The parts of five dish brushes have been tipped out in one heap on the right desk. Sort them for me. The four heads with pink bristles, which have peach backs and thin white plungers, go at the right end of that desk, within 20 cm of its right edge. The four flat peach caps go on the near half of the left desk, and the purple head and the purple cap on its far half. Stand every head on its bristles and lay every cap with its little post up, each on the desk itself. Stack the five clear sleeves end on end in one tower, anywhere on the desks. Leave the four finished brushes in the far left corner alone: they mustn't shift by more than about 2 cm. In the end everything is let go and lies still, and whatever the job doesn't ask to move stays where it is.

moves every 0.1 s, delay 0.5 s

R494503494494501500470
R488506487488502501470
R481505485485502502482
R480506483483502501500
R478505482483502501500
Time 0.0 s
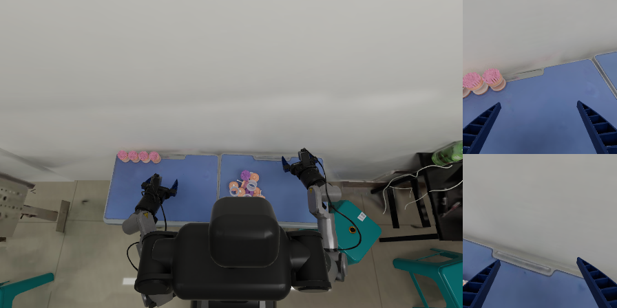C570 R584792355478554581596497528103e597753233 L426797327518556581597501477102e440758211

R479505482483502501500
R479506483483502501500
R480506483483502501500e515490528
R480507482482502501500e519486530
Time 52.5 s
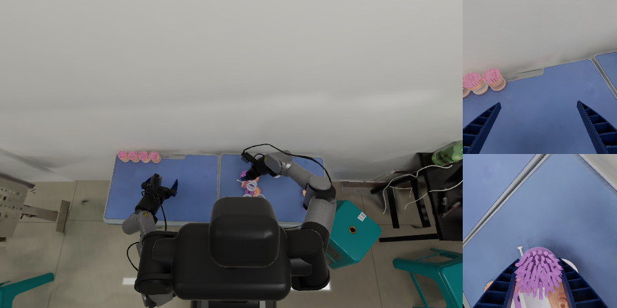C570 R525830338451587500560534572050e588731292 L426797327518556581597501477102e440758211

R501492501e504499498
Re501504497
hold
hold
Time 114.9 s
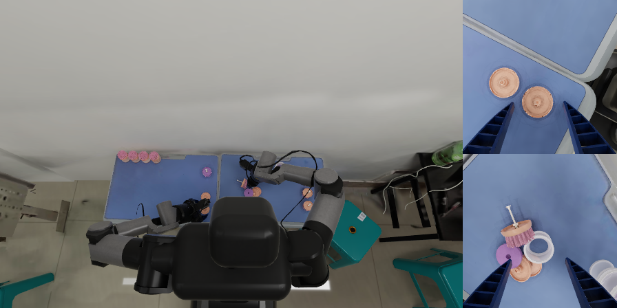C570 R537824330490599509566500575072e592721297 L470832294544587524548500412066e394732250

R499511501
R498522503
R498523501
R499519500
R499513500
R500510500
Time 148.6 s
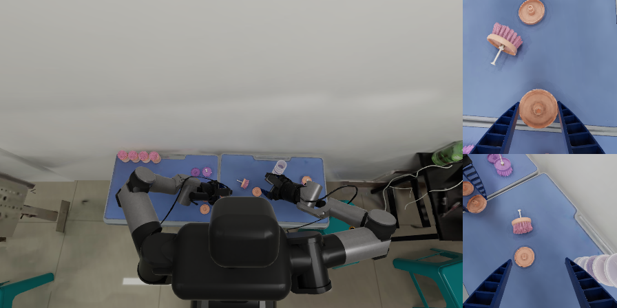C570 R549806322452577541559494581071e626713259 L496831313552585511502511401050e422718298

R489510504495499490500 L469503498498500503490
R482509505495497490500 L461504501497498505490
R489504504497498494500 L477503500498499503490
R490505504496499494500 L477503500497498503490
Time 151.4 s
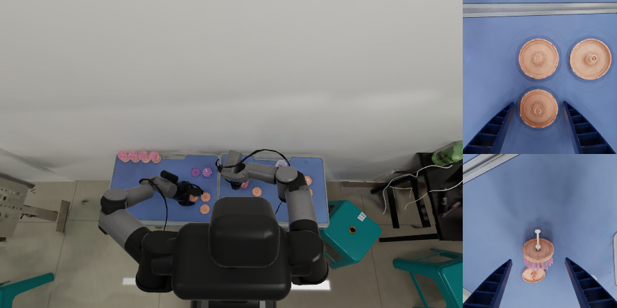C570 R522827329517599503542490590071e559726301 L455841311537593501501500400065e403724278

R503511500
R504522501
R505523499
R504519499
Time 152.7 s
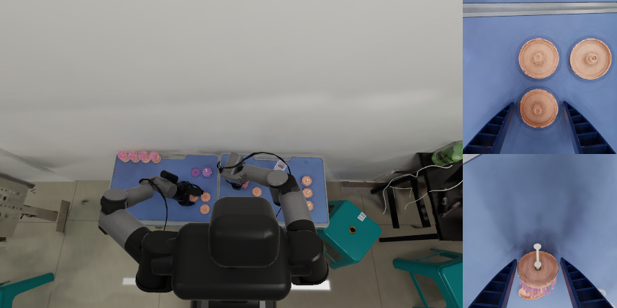C570 R524837330518598503541490590054e553730298 L455841311537593501501500400065e403724278

R500487499 L499488500
R500474501 L497480501
R499465501 L497474502
R499476502e509480511 L498483503
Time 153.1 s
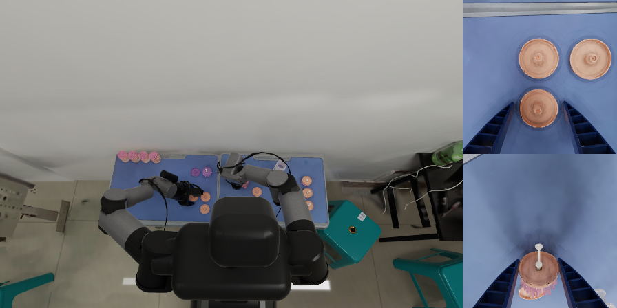C570 R523837330518598503541490590051e553730298 L455841311537593501501500400065e402724278

R499492502e502488506 L500494502e497499496
R502499502 Le498503496
hold
hold
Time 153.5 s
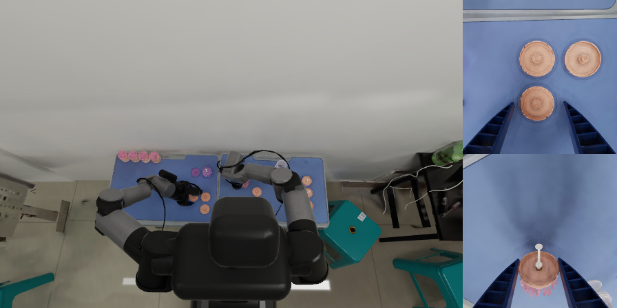C570 R524830330518598503542490590051e556727300 L454835311537593500501500400065e400721277

hold
hold
hold
hold
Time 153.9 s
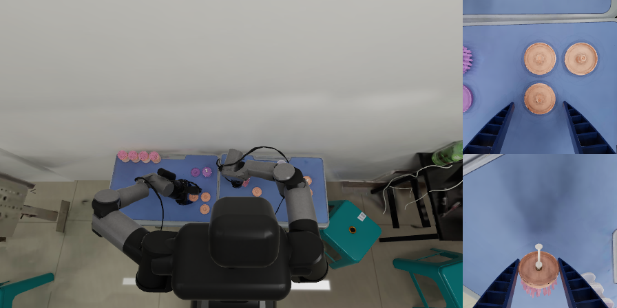C570 R523826330518598503541490590051e559722303 L454832312537593500501500400065e399719276

R498500496503500505490
R496501491506501510490
R497503485508501513490
R495503482508500515490
R496503480508500516490
R496503481508501516490
R496504479508501516490
R496504479508501516490
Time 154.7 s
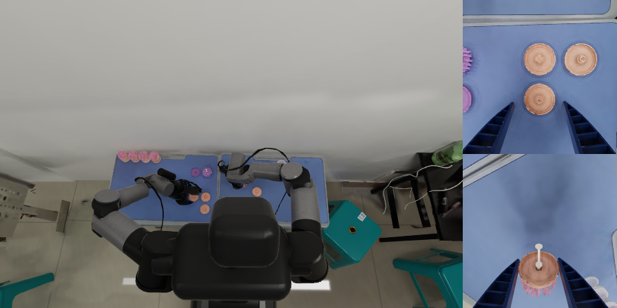C570 R522826329508599510544487589051e567722303 L454832312537593500501500400065e399719276

R497504478507501515490
R497504479507502515490
R496504481508502516490
R497505480507502516490
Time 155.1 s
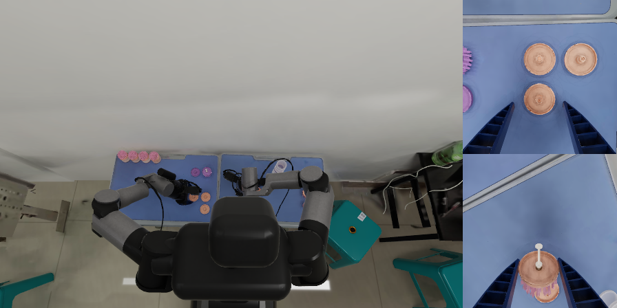C570 R519826324485596524548486586051e584724298 L454832312537593500501500400065e399719276

R498505479507503515490e523543411
R498505480507503515490e509552381
R501505483508506518490e495542381
R506507484508508518490e487524404
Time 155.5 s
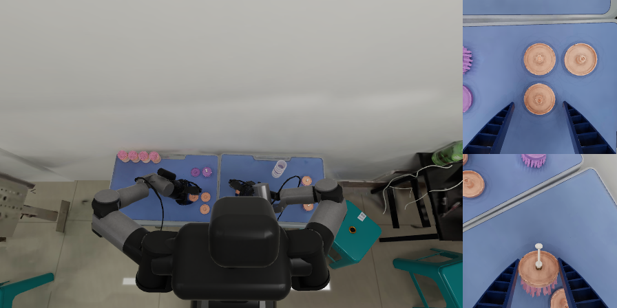C570 R517827318463586536552487584051e598731285 L454832312537593500501500400065e399719276

R507510481506507516490
R500506483507504515490
R500506484508503515490
R499506484508503515490
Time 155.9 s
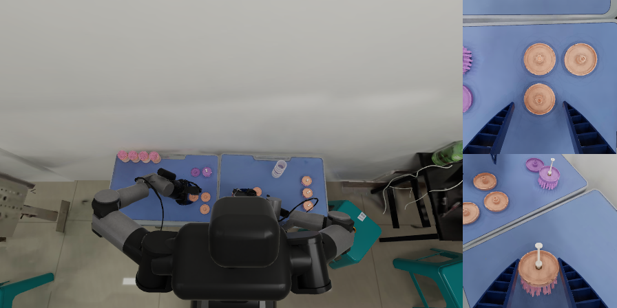C570 R512826311444570545553489584051e605744257 L454832312537593500501500400065e399719276

R500507486508503514490
R499507487508503515490
R499511490505502509490e485511514
R500515494502501503490e492507518
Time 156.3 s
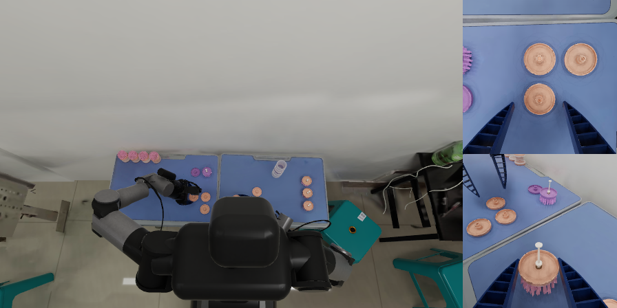C570 R512827305431547555560494579050e600750231 L454832312537593500501500400065e399719276

R497512494
R498510496501499501490
R498505498
R499506499
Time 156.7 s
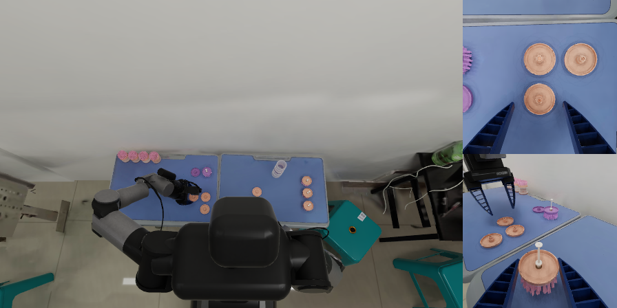C570 R512828299426524563565500576050e592754227 L454832312537593500501500400065e399719276

R499506499e498502511
R499508499e497502513
R498508498
R499505499500500500517
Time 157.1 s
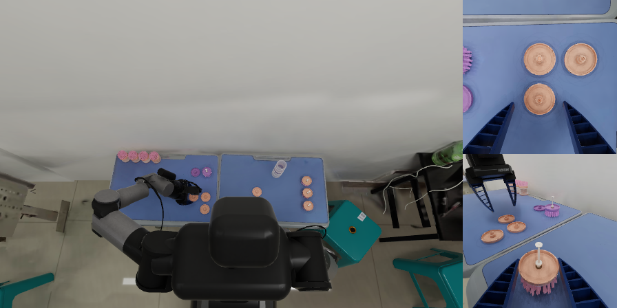C570 R511832298425521563564500577050e589757232 L454832312537593500501500400065e399719276

R499502500500500500517
R500501500500500500514
hold
hold
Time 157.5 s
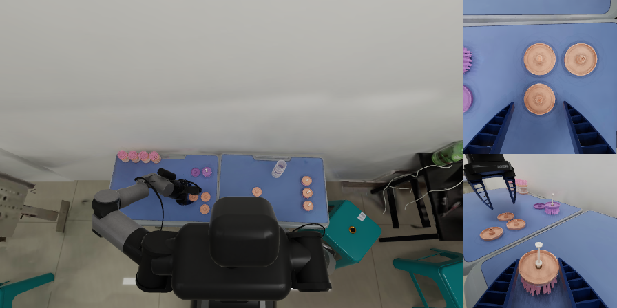C570 R511834297425521563564500577050e588757235 L454832312537593500501500400065e399719276

hold
hold
hold
hold
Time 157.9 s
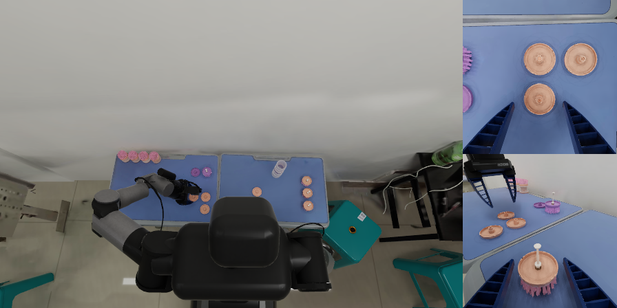C570 R511835297425520563564500577066e587758236 L454832312537593500501500400065e399719276

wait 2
R504487496
R508474492
R511472491498500497500
R510476492496499495500
R508484495493498491507
R506493497490497487507
R504494498490496487500
R504494499491496487500
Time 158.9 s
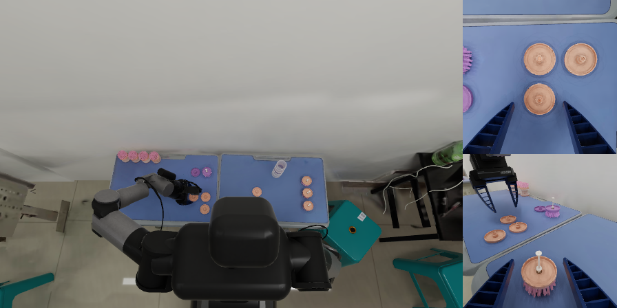C570 R513829296425522563564500577066e594754232 L454832312537593500501500400065e399719276

R504495500490497487500
R504495500490497487500
R504495500490496487500
R503495500490496486500
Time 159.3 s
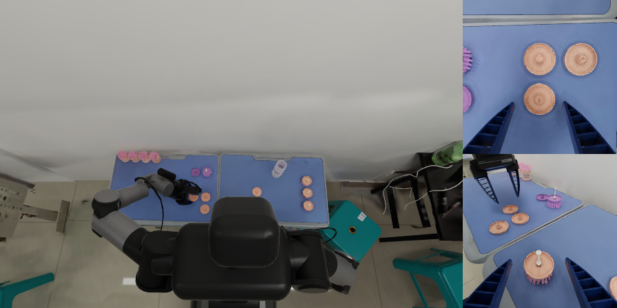C570 R516825293428541556561499579072e604746226 L454832312537593500501500400065e399719276

R503494502491496486500e490510506
R501493503491497488500e487513511
R500495503495499493500
R498496504
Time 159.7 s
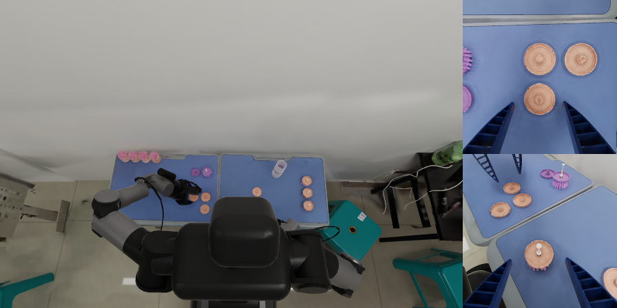C570 R518825292436563544556499583072e607744225 L454832312537593500501500400065e399719276

hold
hold
hold
R495509503
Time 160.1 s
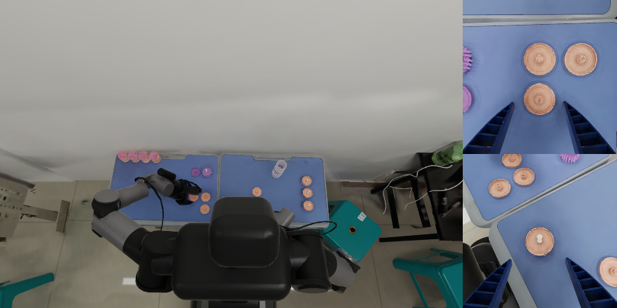C570 R520824292448579532552500585072e604747228 L454832312537593500501500400065e399719276

R489518507500499501500
R485523509
R486524510
R488518507
R492513505
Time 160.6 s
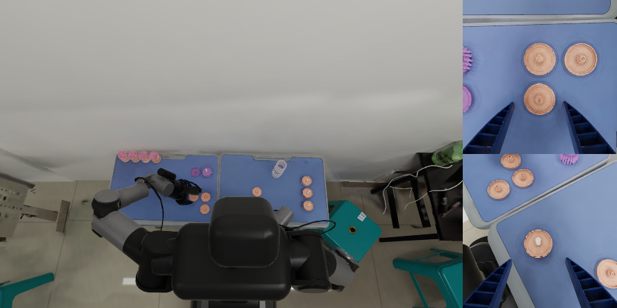C570 R519824292449580532552500585072e602748229 L454832312537593500501500400065e399719276

R494509504
R495507503
R497504502501500500460e494503498
R499502501501500500460e496502497
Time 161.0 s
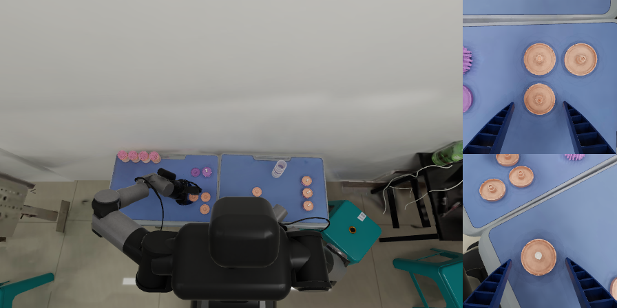C570 R514833296448579531552500586072e597753232 L454832312537593500501500400065e399719276

R501501500500500500460
R501501500500500500460
R501501500500500500460
R502501500500500499460
